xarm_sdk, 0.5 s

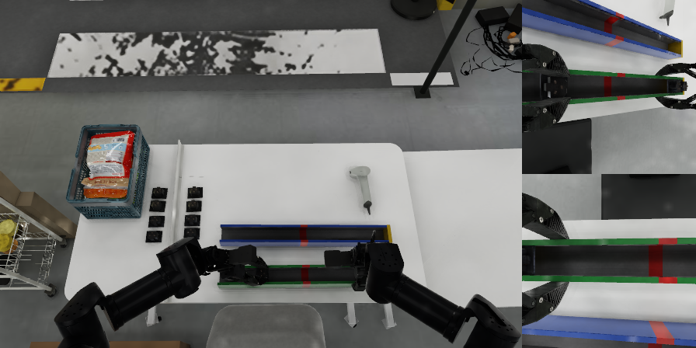R 350 -287 46, 0 1 -100, 100 -3 0, 62. L 358 6 79, -2 -62 -78, -100 3 0, 32. Camera 70 6 1362, 45 0 -90, -4 -100 -1
right.set_servo_cartesian([350.3, -287.2, 46.1, -179.9, -0.3, 88.5])
right.set_gripper_position(564)
left.set_servo_cartesian([358.4, 5.6, 79.1, -179.8, -38.4, -91.8])
left.set_gripper_position(289)

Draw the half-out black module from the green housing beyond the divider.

right.set_servo_cartesian([350.3, -287.4, 46.1, -179.9, -0.3, 88.5])
right.set_gripper_position(189)
left.set_servo_cartesian([361.7, 76.5, 78.0, -180.0, -38.0, -91.2])
left.set_gripper_position(0)
